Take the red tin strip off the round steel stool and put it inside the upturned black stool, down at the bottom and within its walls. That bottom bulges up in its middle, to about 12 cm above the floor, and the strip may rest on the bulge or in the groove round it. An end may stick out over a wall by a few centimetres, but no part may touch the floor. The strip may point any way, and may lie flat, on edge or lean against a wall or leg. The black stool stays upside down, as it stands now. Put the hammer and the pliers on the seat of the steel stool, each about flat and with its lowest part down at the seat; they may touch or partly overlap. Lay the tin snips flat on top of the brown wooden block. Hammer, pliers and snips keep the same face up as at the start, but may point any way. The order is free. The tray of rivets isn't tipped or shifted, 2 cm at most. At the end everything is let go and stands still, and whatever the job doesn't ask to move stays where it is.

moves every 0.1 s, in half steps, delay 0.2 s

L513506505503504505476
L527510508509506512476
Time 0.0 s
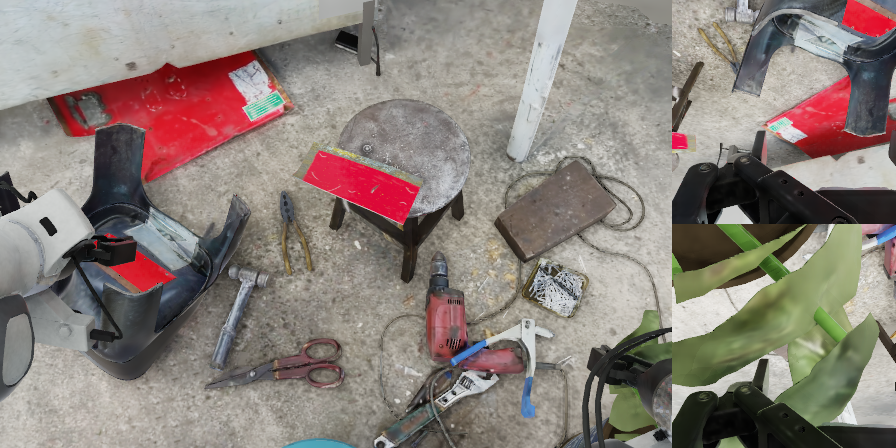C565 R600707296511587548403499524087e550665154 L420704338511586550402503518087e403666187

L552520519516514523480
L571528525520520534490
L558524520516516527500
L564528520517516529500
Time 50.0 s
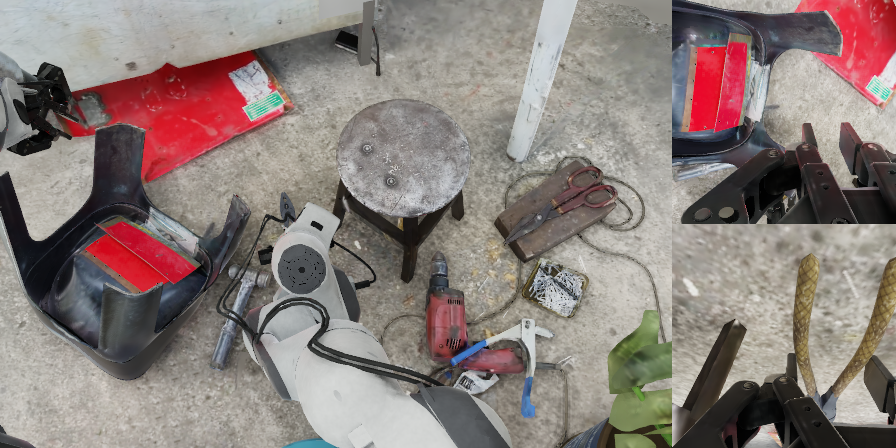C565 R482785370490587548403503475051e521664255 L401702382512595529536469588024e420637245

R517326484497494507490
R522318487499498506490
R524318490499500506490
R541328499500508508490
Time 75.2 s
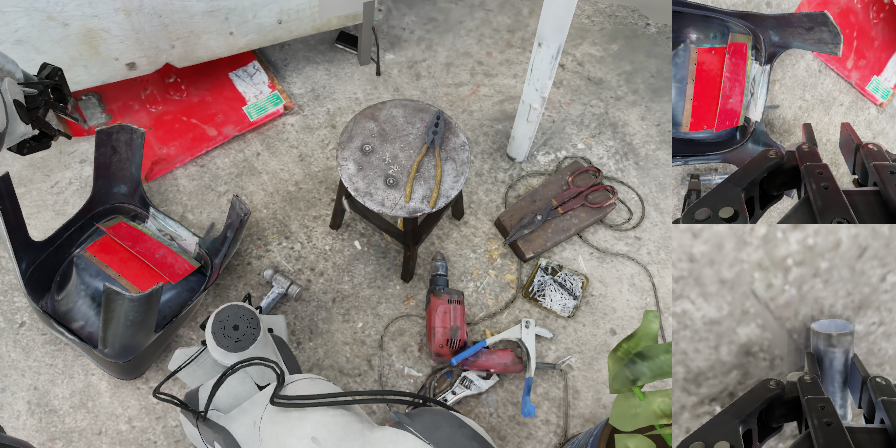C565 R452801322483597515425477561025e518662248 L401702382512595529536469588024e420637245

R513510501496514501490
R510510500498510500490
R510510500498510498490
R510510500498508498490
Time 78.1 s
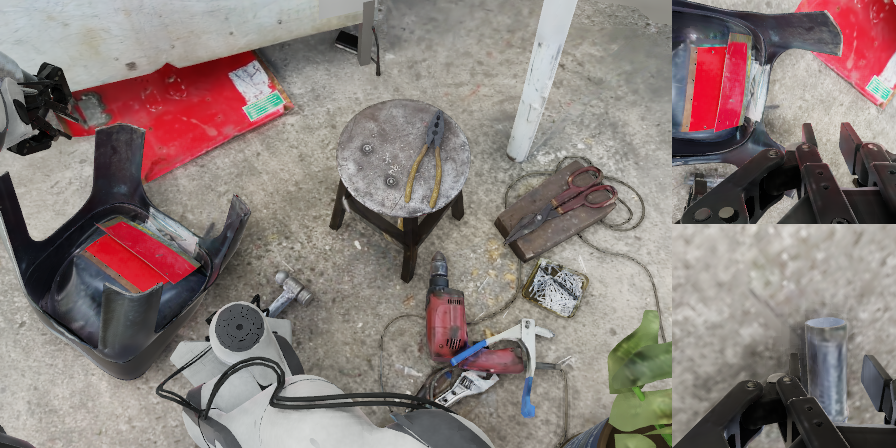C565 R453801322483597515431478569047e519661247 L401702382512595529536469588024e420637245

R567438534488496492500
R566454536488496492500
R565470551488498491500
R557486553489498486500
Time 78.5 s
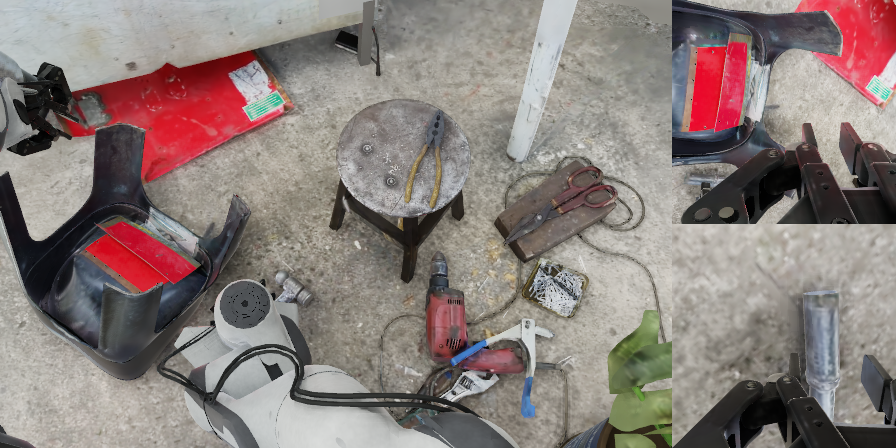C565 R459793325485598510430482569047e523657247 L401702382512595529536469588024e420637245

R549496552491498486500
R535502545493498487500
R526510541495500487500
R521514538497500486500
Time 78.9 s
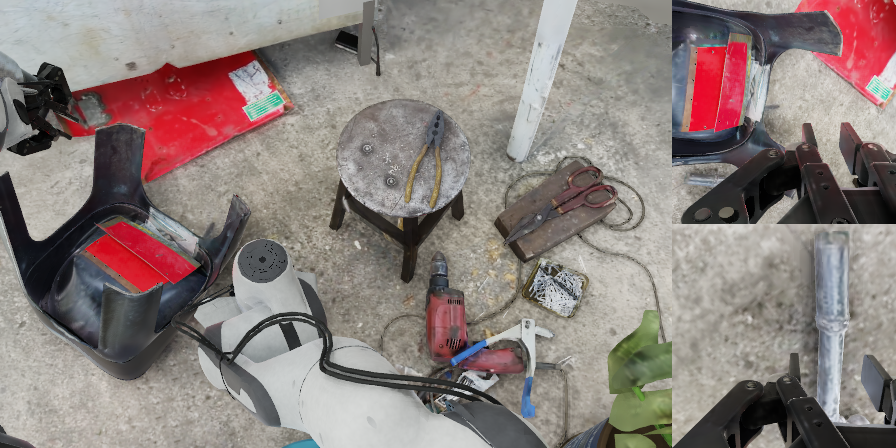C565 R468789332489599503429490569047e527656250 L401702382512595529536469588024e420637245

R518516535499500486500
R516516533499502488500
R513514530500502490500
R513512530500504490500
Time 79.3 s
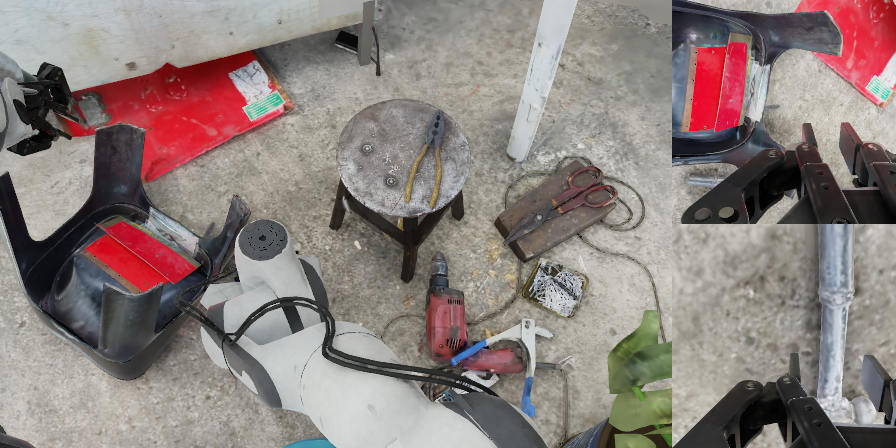C565 R471790337494600500428496569047e526658252 L401702382512595529536469588024e420637245

R514510527502504489500
R514510527502504489500
R512508524502504491500
R508508519502504491500
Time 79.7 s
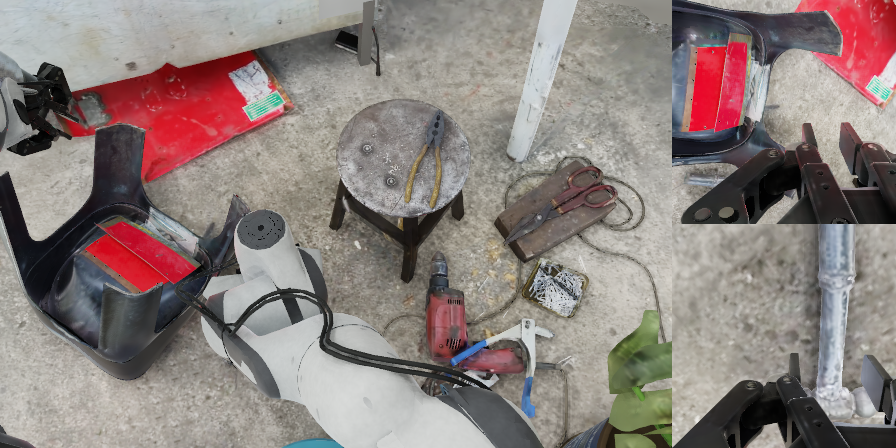C565 R473791340497600499428499569047e525660254 L401702382512595529536469588024e420637245

R505508513503504493500
R504506509503504493500
R504506507503504495500
R504506507503504495500
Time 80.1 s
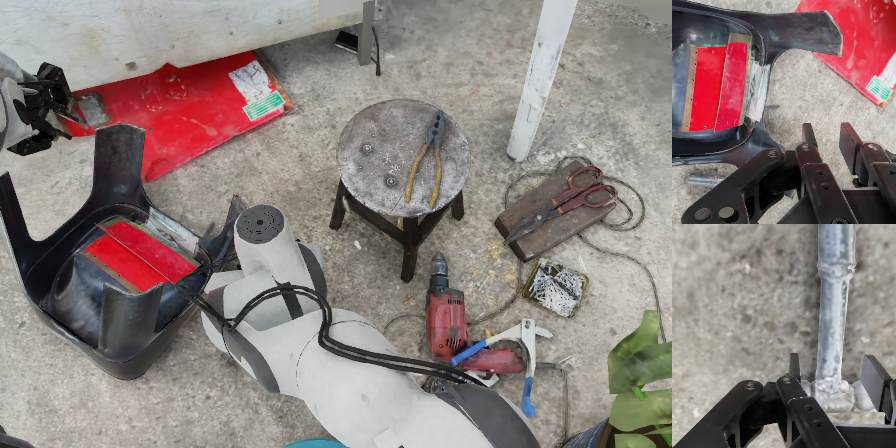C565 R473791341498600498428500569047e525661255 L401702382512595529536469588024e420637245

R504504507503504495500
R501504506
hold
hold
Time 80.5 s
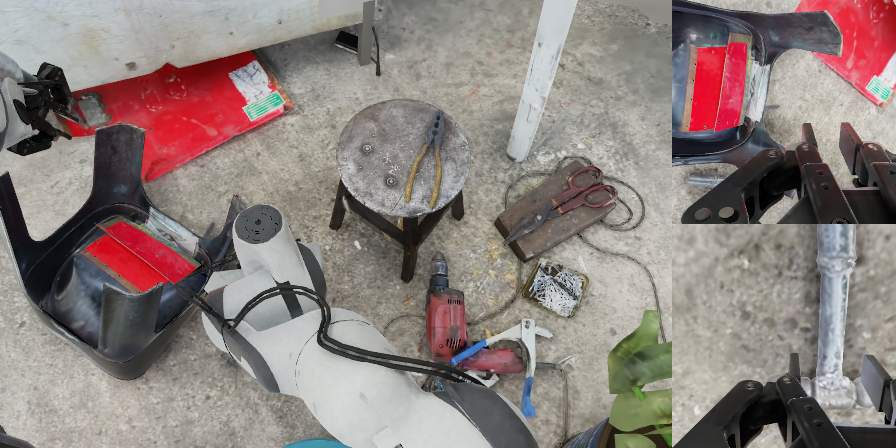C565 R474792342500600499429501570047e524662255 L401702382512595529536469588024e420637245

hold
hold
hold
hold
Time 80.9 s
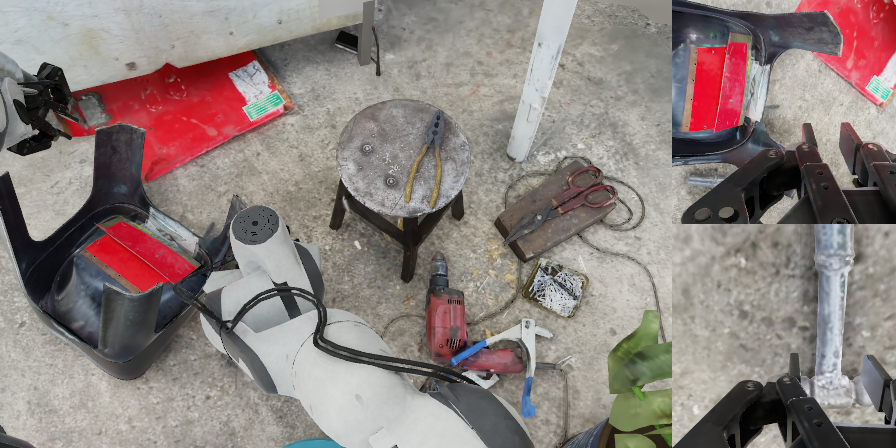C565 R474792342501600500429501571047e524662255 L401702382512595529536469588024e420637245

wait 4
R495512497500498500500
R491524496500496500500
R488540494
R485548495500494502500
R482550500501494504500
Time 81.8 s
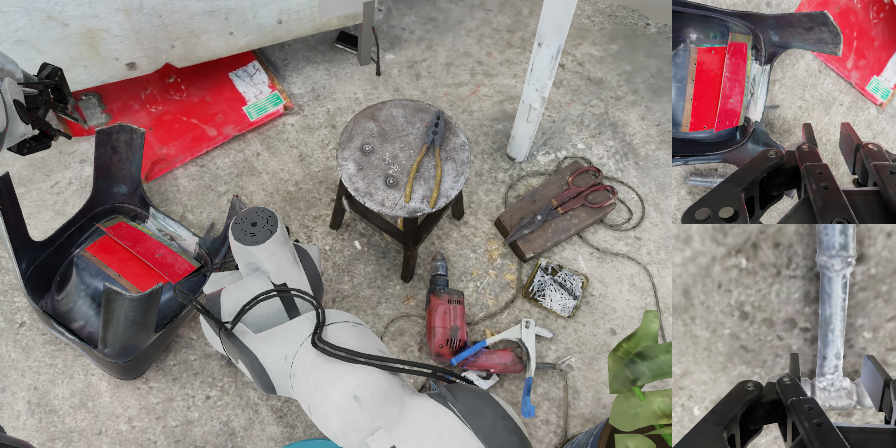C565 R474793342501600499429501570047e523663256 L401702382512595529536469588024e420637245

R482542504501494504500
R485534507501494504500
R486528509501496506500
R488524509501496506500
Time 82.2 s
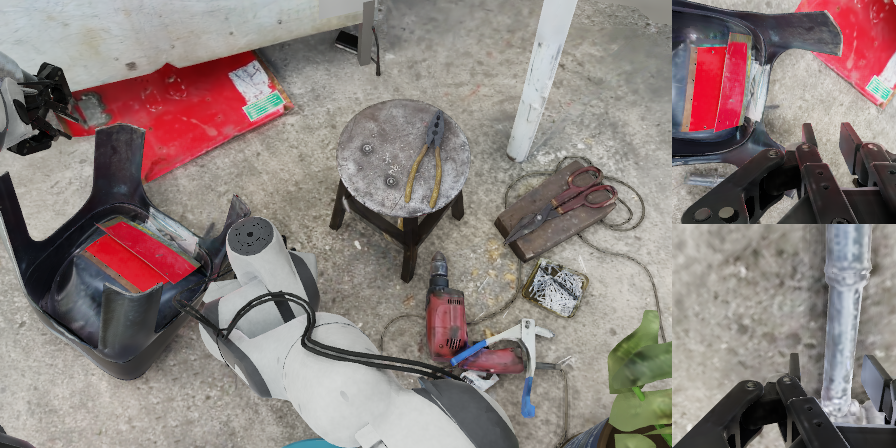C565 R473799340503600499428503569047e521666257 L401702382512595529536469588024e420637245

R487524507501496506500
R487524507501496506500
R487524507502496508500
R487520507502496508500
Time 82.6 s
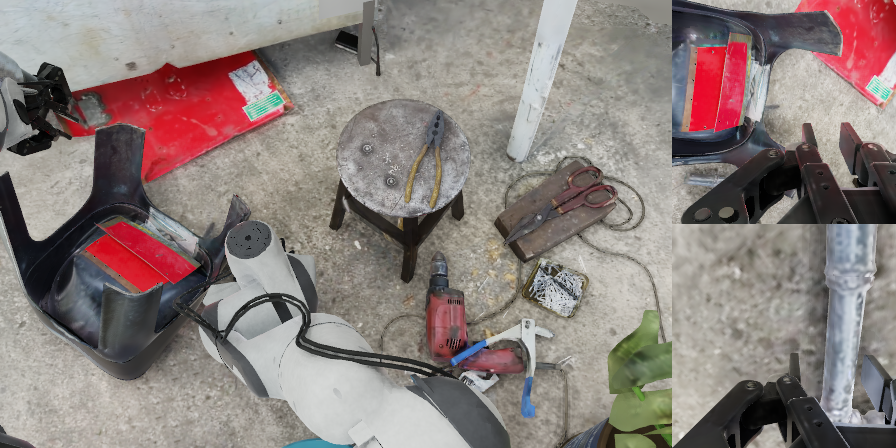C565 R473802340504600499428503569047e520668258 L401702382512595529536469588024e420637245

R489516507502496508500
R489510507500498508500
R491506506500498508500
R489504507500498508500
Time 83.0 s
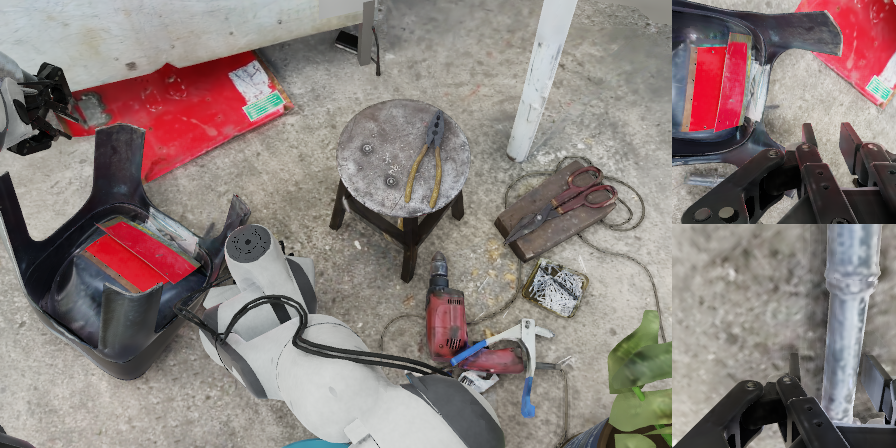C565 R473805341504600500427503568047e519669258 L401702382512595529536469588024e420637245

R489504507500498508500
R491504504499498506500
R495504503
R496502501
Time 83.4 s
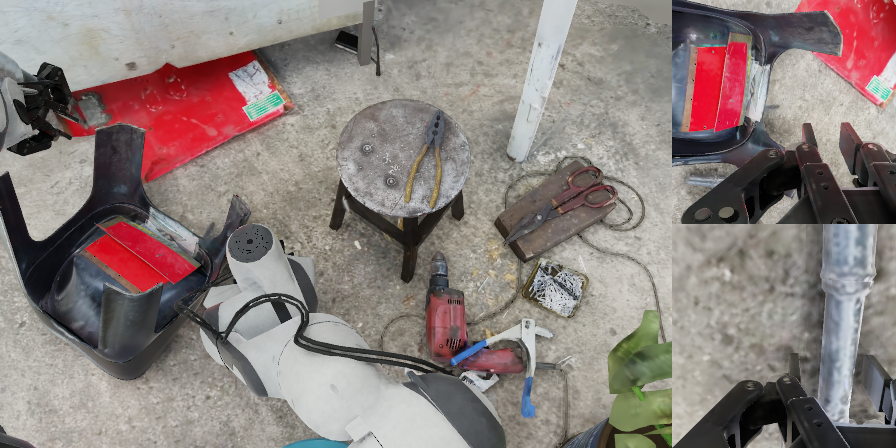C565 R472805341502600500427501568047e519669259 L401702382512595529536469588024e420637245

hold
hold
hold
hold
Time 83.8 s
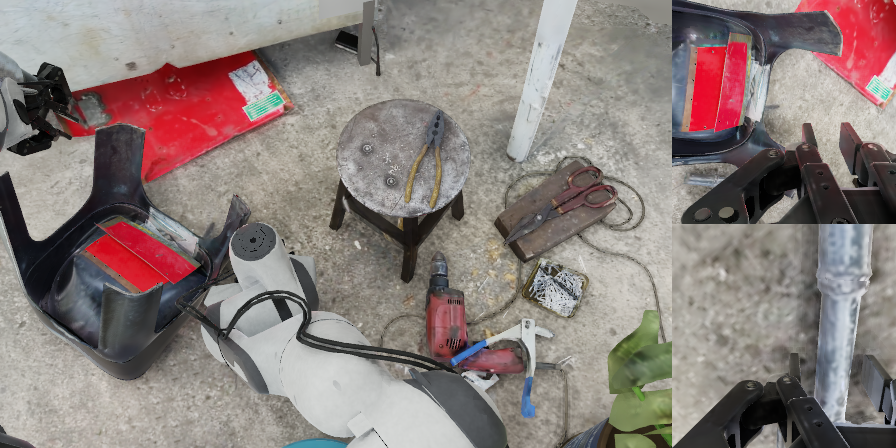C565 R471805341500600500426500568047e520669260 L401702382512595529536469588024e420637245

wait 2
R502500500500500500460
R502500500500500500460
R502500500500500500460
R502500500500500500464
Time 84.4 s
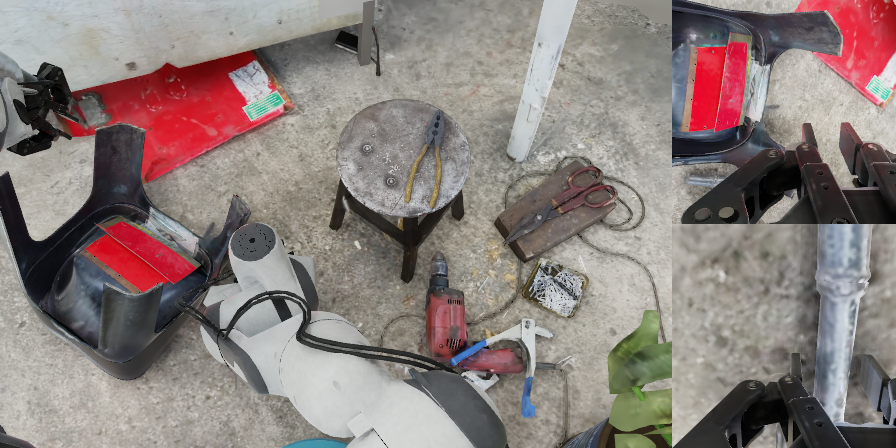C565 R471805341500600499426500568041e520669260 L401702382512595529536469588024e420637245

R502498500500500500472
R500498500500500500473
R500498500500500500473
hold
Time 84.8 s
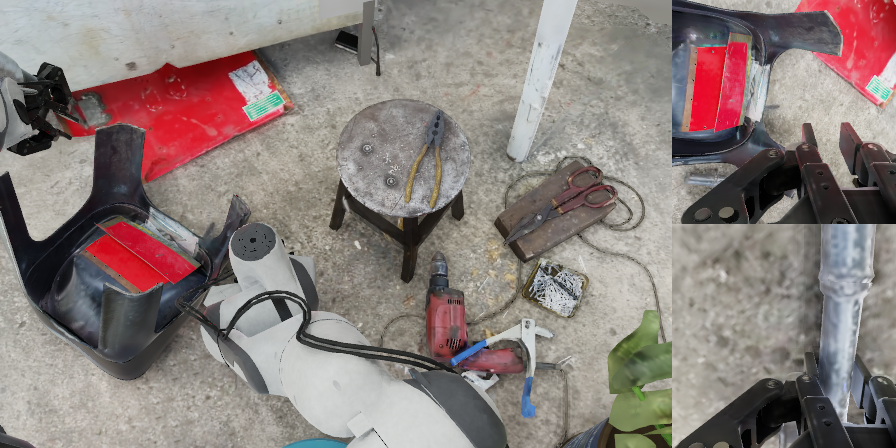C565 R471805341500600499426501567027e520669260 L401702382512595529536469588024e420637245

R506478501
R510456500498496500490
R525414501496490499490
R541370501492484500490
R545330508491480498490
R537348508493486497490
R533340511495484497490
R525342513494482493490
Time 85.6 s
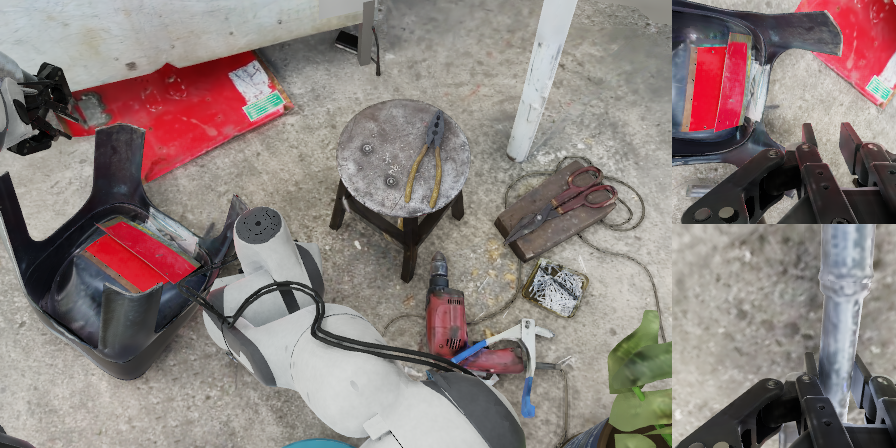C565 R474795343500600496422503562027e523665258 L401702382512595529536469588024e420637245

R523334519496478491490
R520324532497476488490
R519362529500484490490
R520362534502484489490
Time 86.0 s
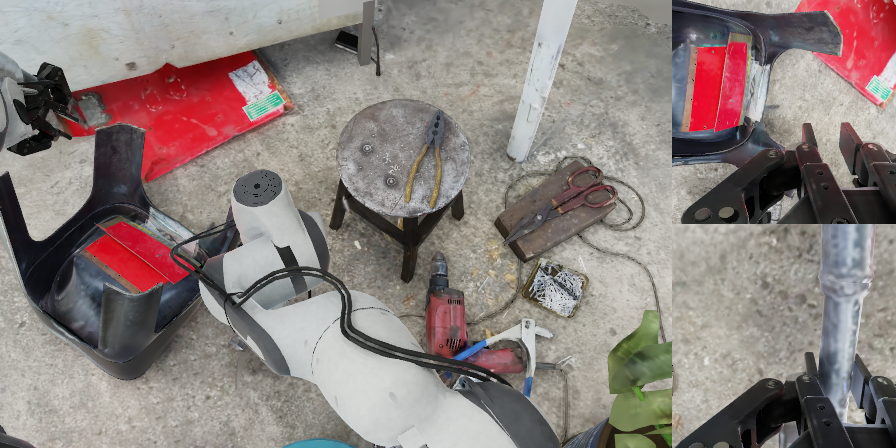C565 R477776345502600493417506555027e529659256 L401702382512595529536469588024e420637245

R525360539504482489490
R528346549505478487490
R537338563508478488490
R534370550506484490490
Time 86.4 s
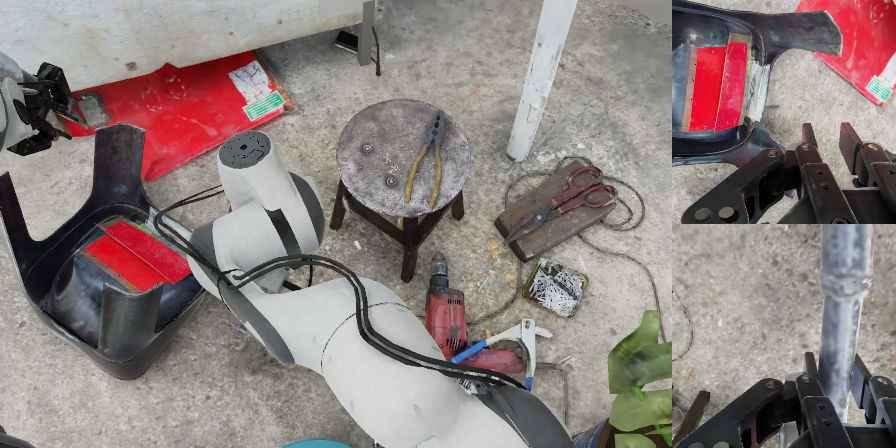C565 R477759350506600493412508547027e531657255 L401702382512595529536469588024e420637245

R543374556506484490490
R554396557504486491490
R562406566504486491490
R568416573505488493490
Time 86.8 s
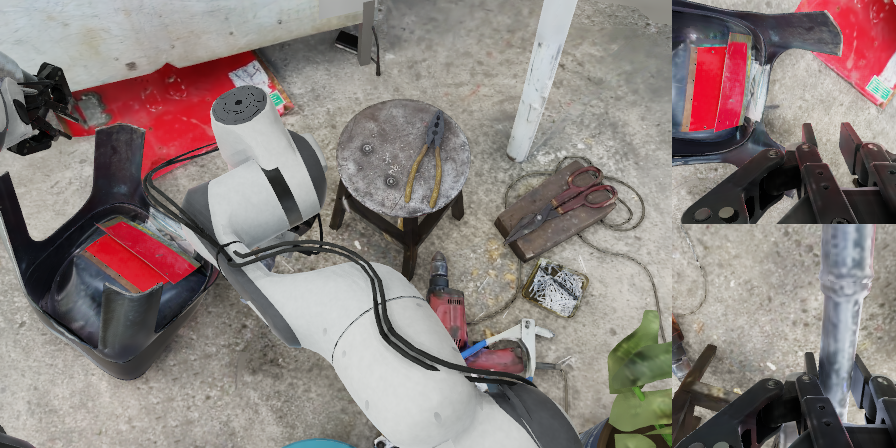C565 R481743358508600496408509538027e533657257 L401702382512595529536469588024e420637245

R552438558505492493490
R554448557505494493490
R558452558503492493490
R567450567503492495490
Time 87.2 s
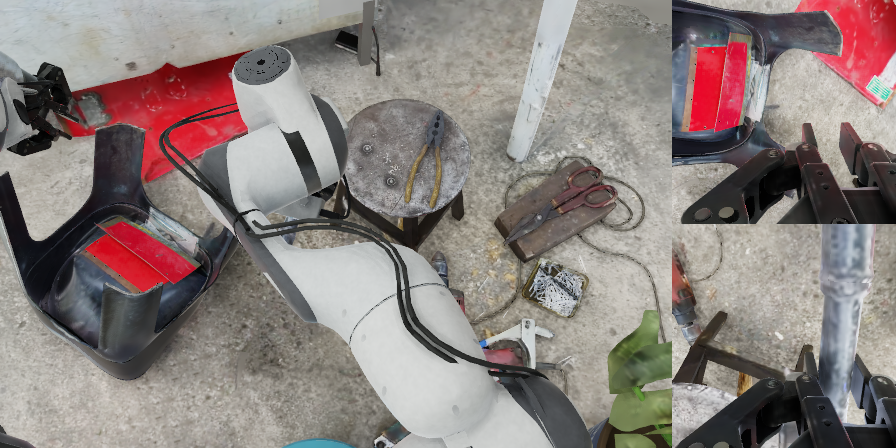C565 R489735366508600498406509533027e535659260 L401702382512595529536469588024e420637245

R555454553503494495490
R560454556503496497490
R560456556502496498490
R566454563502494500490
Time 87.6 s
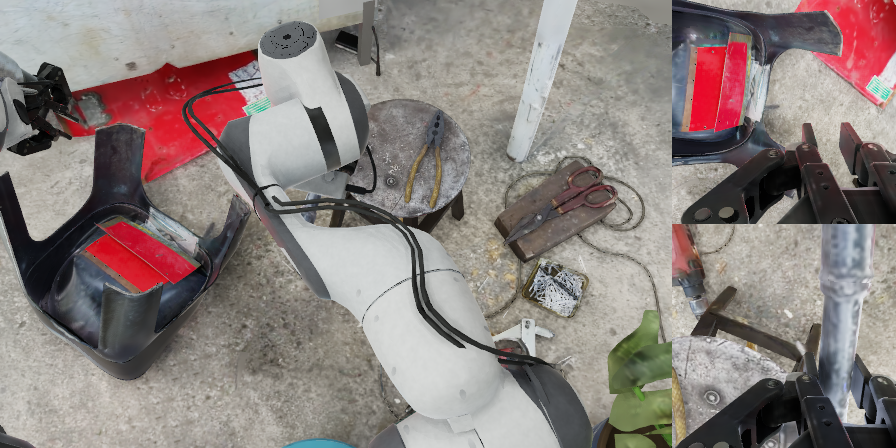C565 R497733374509600498405509529027e537662264 L401702382512595529536469588024e420637245

R550458550
R553460552502496502490
R555462553502496502490
R563462560501494504490
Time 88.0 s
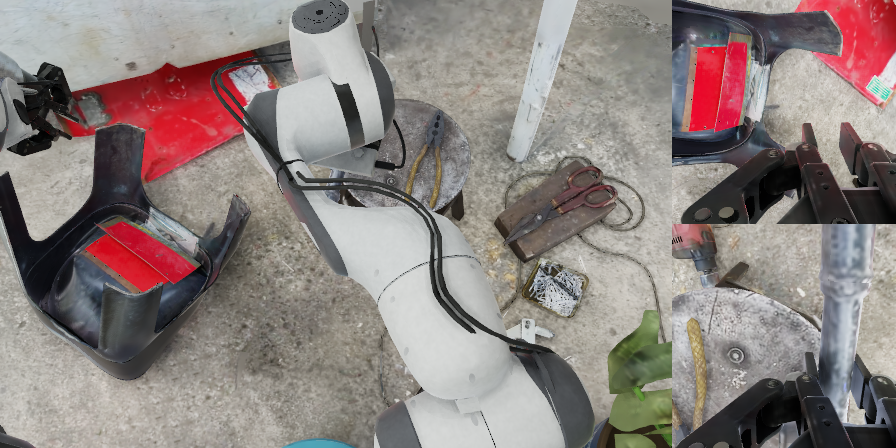C565 R506731382508600499404508527027e539666270 L401702382512595529536469588024e420637245

R550464546
R553470552
R553476553502496502490
R552478556503496503490
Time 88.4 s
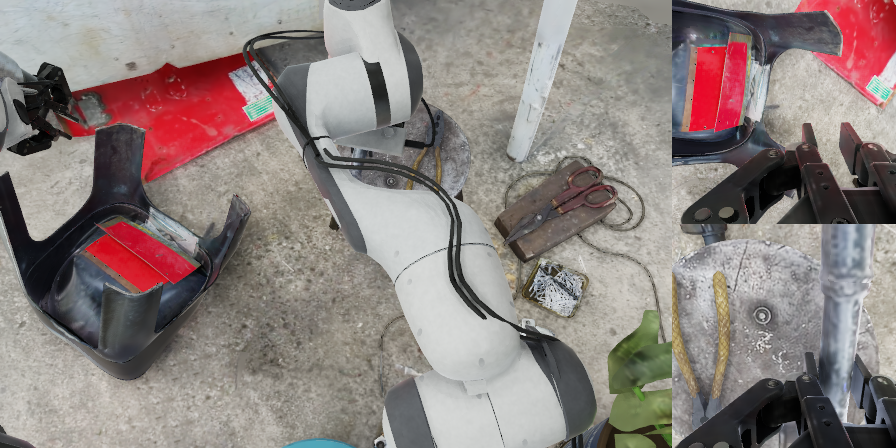C565 R514730390506600499403506524027e542671275 L401702382512595529536469588024e420637245

R541478546
R528492533
R515502519
R502506510
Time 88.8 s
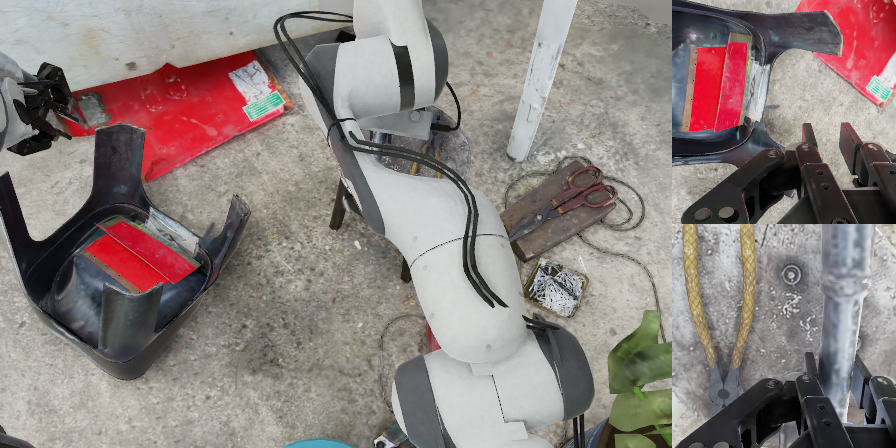C565 R522731397504600499403504522027e545678281 L401702382512595529536469588024e420637245

R497502507
R499498506
R503494503
R504492501
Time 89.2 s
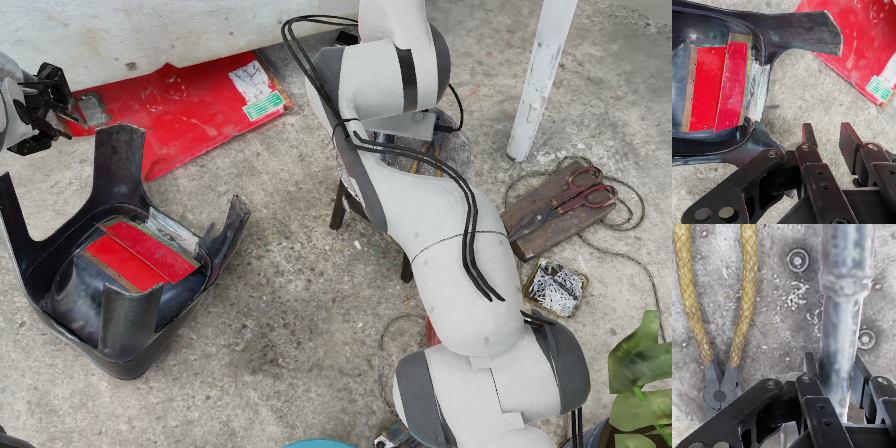C565 R523736399504600498402504522027e546682284 L401702382512595529536469588024e420637245

R504490499
R503490497
R503494495
R503494495
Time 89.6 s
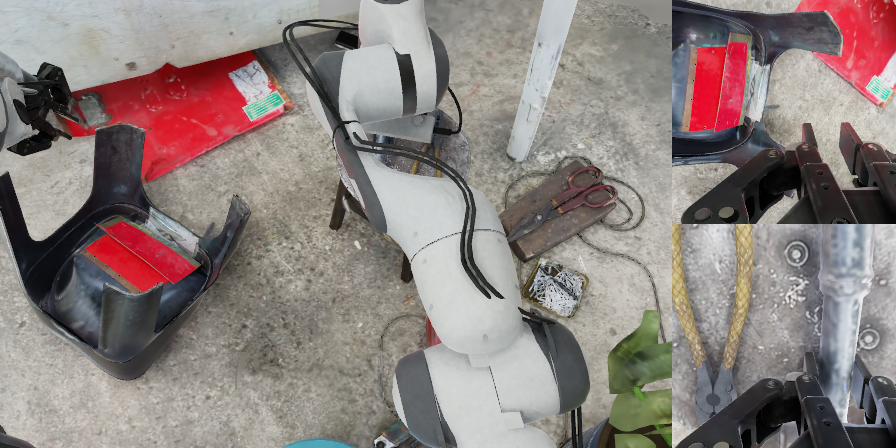C565 R523739399504600499402504522027e546682284 L401702382512595529536469588024e420637245

R503494495
R503494495
R503494495
R503494495
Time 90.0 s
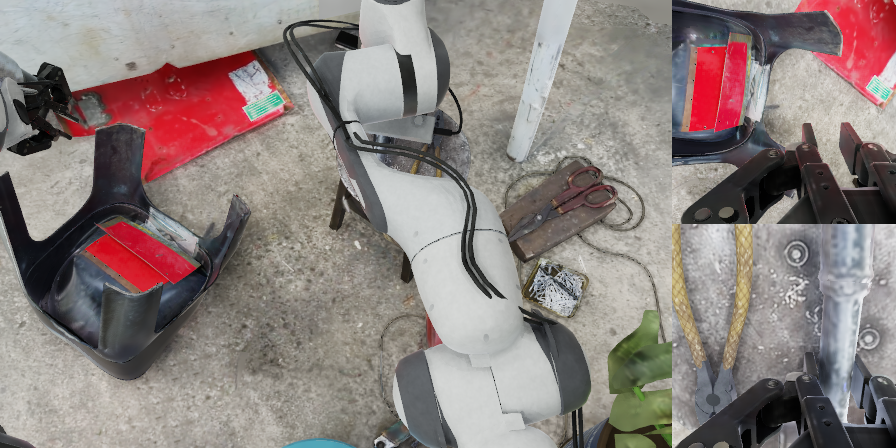C565 R523739399504600499402504522027e546681283 L401702382512595529536469588024e420637245

R503494493
R503494493
R503494493
R503494493
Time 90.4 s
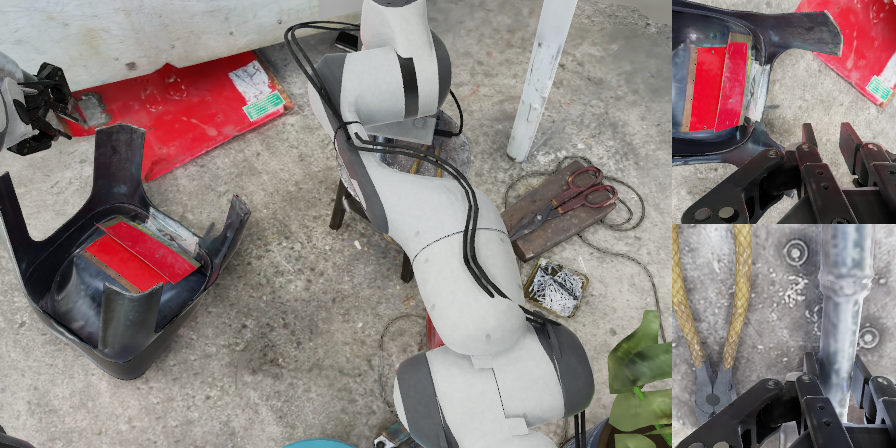C565 R523739400503600500402503522027e546679282 L401702382512595529536469588024e420637245

R503494495
R503494497
R505494497
R505494497
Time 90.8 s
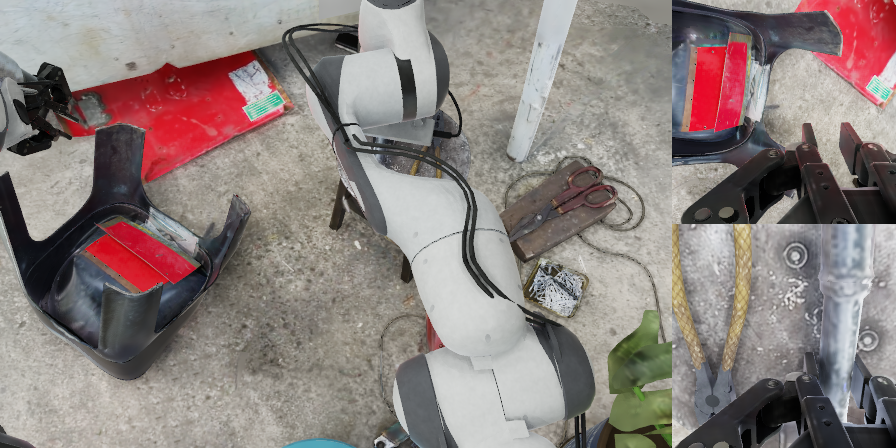C565 R523739399504600500402504521027e545678282 L401702382512595529536469588024e420637245

R503494497498500500518
R503494497498500500518
R502494500500500500518
R500496502500500500518
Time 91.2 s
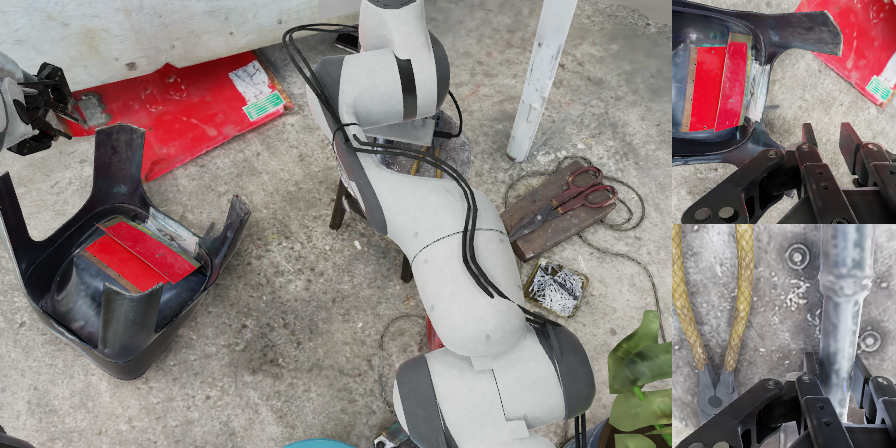C565 R524738399504600500403504522027e545678281 L401702382512595529536469588024e420637245

R500504500498498500510
R498518500
R499526504
R497524507
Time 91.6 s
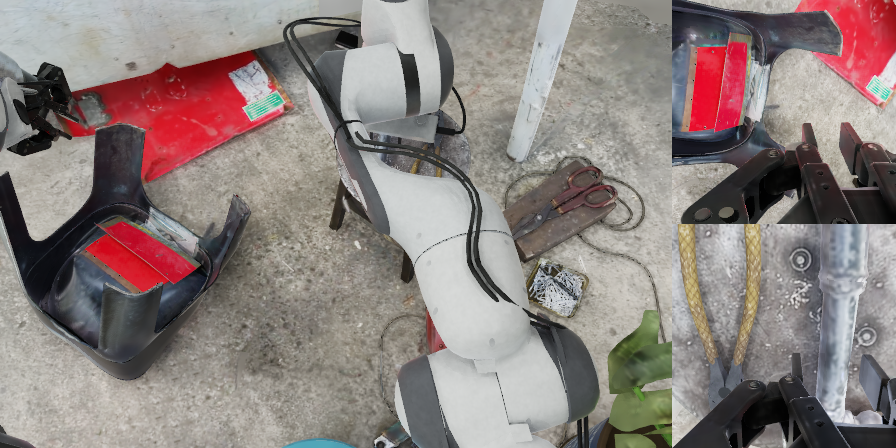C565 R524735398504600500403504522045e546677281 L401702382512595529536469588024e420637245

R497520507
R498510509
R498502509
R497496507
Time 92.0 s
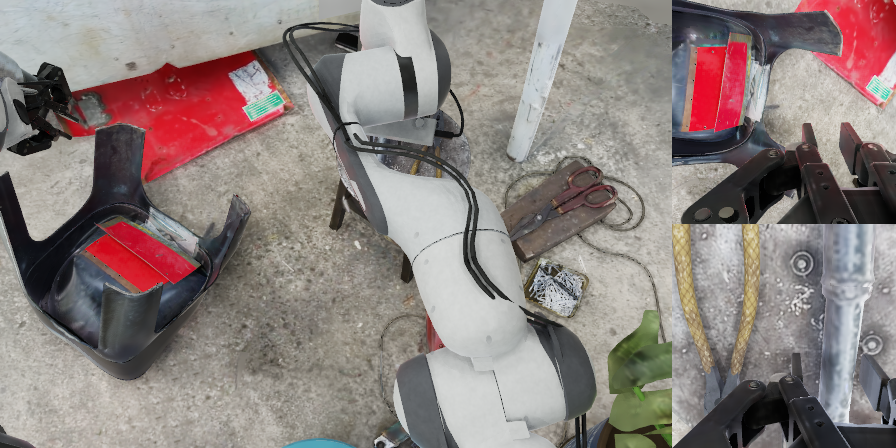C565 R524738398505600499403505522045e545678281 L401702382512595529536469588024e420637245

R499494504
R501496504
hold
R500496500
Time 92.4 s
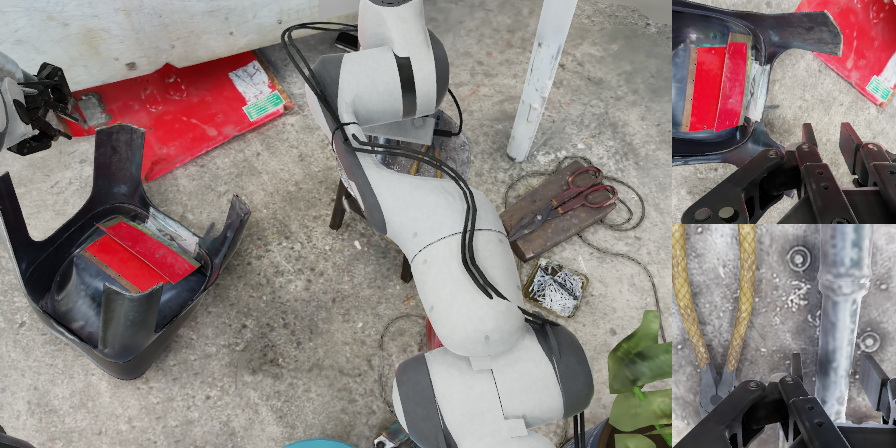C565 R524738399505600500402505521045e545679282 L401702382512595529536469588024e420637245

R500492498
R497480495
R498470492
R499464486
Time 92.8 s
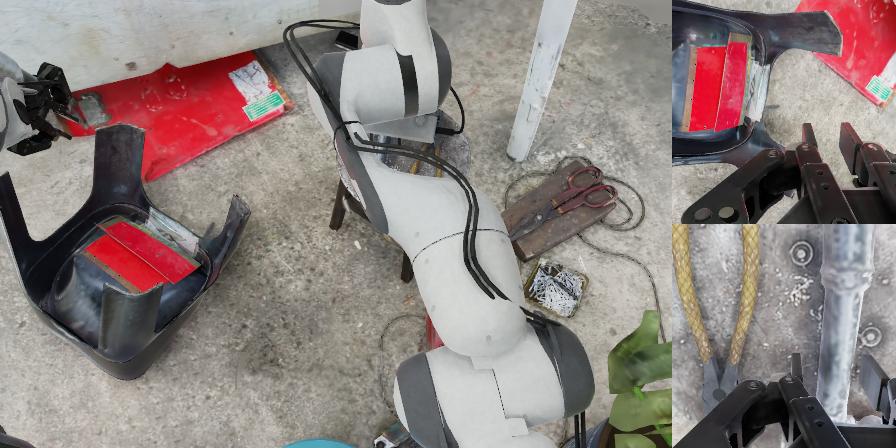C565 R524737399504600500402504521045e546679282 L401702382512595529536469588024e420637245

R500462484
R502460475
R505456466
R510446444
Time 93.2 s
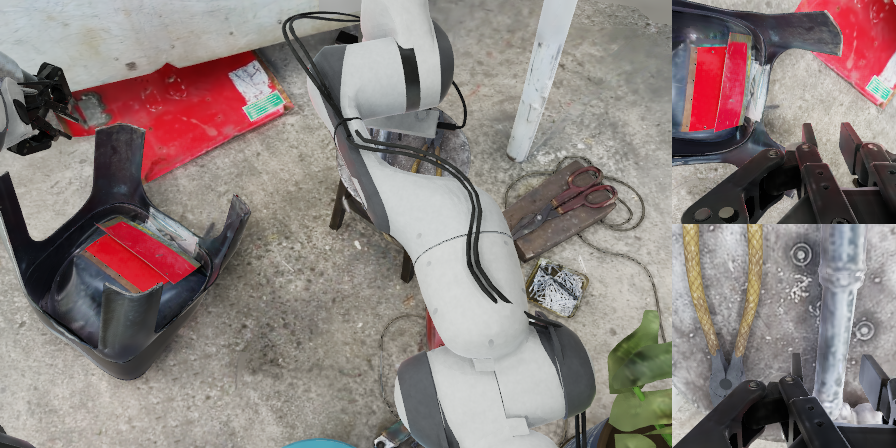C565 R524733399504600501402504521045e546679282 L401702382512595529536469588024e420637245

R515440423
R515450414
R514462417
R510478426
